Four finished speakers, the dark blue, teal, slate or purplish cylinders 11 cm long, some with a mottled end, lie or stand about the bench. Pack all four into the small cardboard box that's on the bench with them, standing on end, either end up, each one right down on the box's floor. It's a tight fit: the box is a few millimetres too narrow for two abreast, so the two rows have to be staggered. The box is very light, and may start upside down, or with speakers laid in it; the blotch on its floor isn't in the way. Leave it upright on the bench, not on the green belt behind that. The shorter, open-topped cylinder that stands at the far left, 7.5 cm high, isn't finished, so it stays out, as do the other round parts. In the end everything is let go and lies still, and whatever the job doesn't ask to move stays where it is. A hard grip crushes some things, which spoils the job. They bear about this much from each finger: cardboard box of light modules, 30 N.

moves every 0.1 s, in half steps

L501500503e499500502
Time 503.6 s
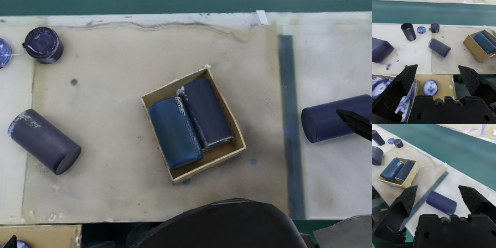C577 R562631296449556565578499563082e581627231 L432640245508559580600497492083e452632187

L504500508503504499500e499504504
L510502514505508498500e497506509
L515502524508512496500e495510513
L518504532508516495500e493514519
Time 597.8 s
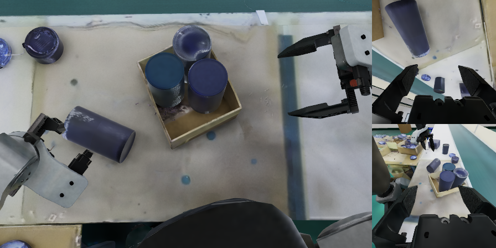C577 R533628299407537495493497600081e585615256 L438652278487597522437509423082e428604225

R505494510
R505494510
R505494510
R505494508
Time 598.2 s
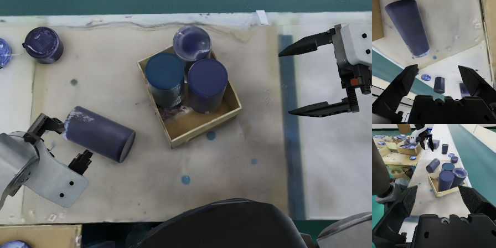C577 R534628300407537496495497600081e585614256 L438652278487597522437509423082e428604225

R504494506
R501494503
hold
hold
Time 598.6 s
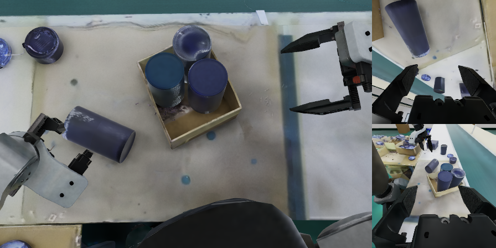C577 R534627300407537497496496600081e585614256 L438652278487597522437509423082e428604225

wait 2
L504502501501498498500e501502504
L516504508500496494500e500504511
L534510517500494489500e502508524
L554514522499492485500e506510536
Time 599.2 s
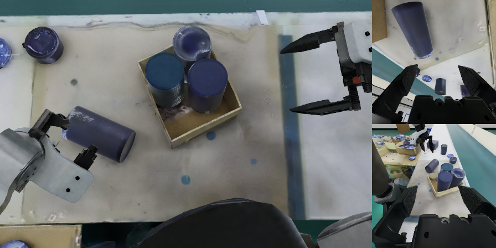C577 R534627300407537497495496600081e585614256 L440653279489597522438511422082e429604227

L565518521496490482500e507510545
L572520519494486481500e511506551
L573522516491486484500e517504559
L569524510489484490500e521500561
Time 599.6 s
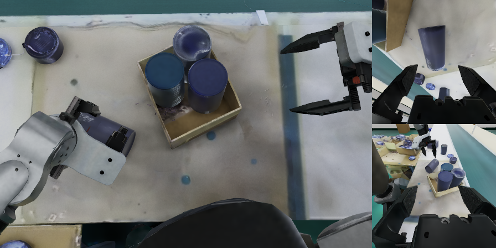C577 R534627300407537497495496600081e585614256 L452656284497598520445516418082e431606235

L563526503487484495500e524496562
L550524497489484502500e530490560
L537522492488486509500e530486553
L523518489489486513500e530486547
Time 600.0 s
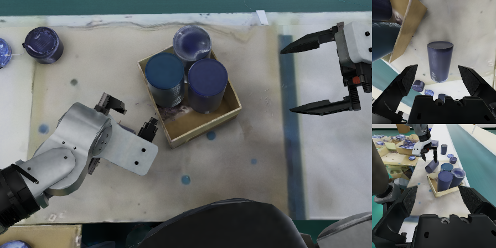C577 R534627300407537497495496600081e585614256 L463660284495599513452509413082e436604247

L512514491493488514500e528486540
L503510492495490513500e521486529
L500506494497494509500e515490518
L501504496498498506500e507496509
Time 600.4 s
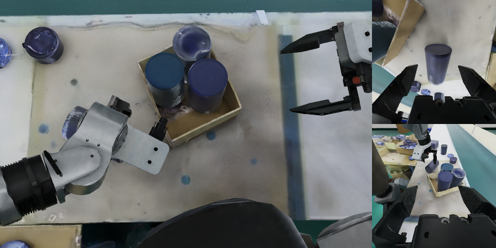C577 R534627300407537497495496600081e585614256 L464661282488599509456503410082e439603252

L500500500
L501496503
hold
hold
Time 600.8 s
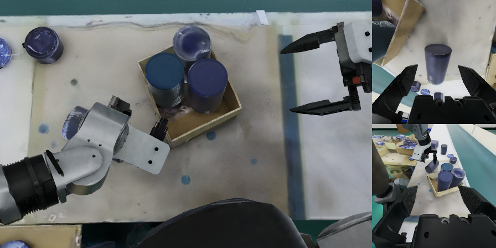C577 R534627300407537497495496600081e585614256 L464661282488599509456503410082e440603252

hold
hold
hold
hold
L499512502
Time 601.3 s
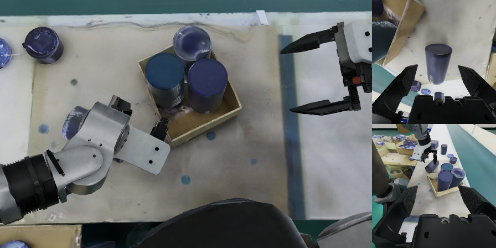C577 R534627300407537497495496600081e585614256 L464661283488599510456503410082e440602252

L499524502
L499532504
L495534507
L495534509
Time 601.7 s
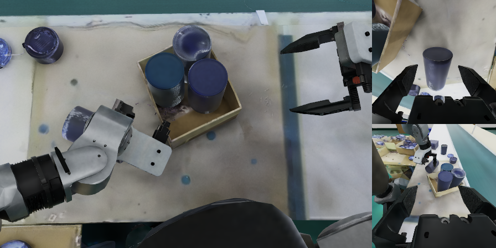C577 R534627300407537497495496600081e585614256 L464666282488599509456502410082e441605253

L495536507
L495534507
L495532507
L495530507
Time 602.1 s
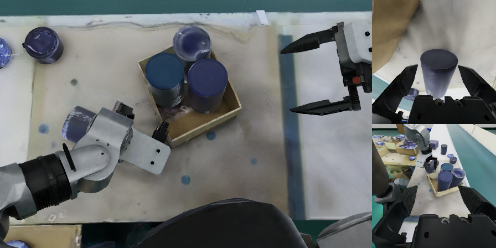C577 R534627300407537497495496600081e585614256 L464671283487599509457502410082e441608253

L496520505
L497510503
L497504503502500501466
L499504502500500500466
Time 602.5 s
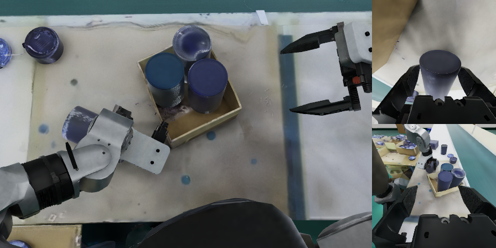C577 R534627300407537497495496600081e585614256 L463673284487599509457503410067e442609254

L499502502500500500479
L500502500500500500486
L501502498501500498486
L501502498500500500485
L500488500
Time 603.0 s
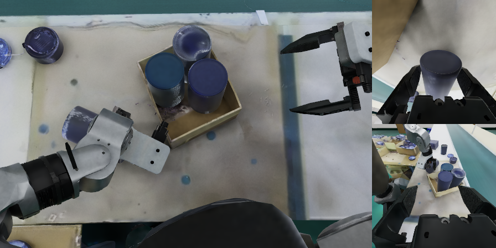C577 R534627300407537497495496600081e585614256 L463673284488599509456503410064e441609253

L498474499501498498490
L501458498504492489490
L503442503509484480490
L506440506512478472490
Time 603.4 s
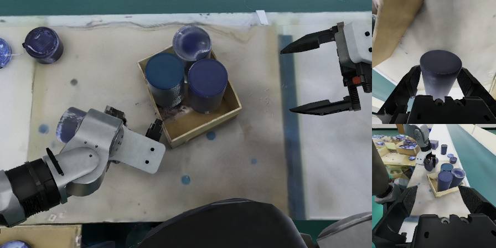C577 R534627300407537497495496600081e585614256 L463668283493599511462507408064e438607250

L508440507516474467490
L509444510517472464490
L511444506517472464490
L512444509517474464490
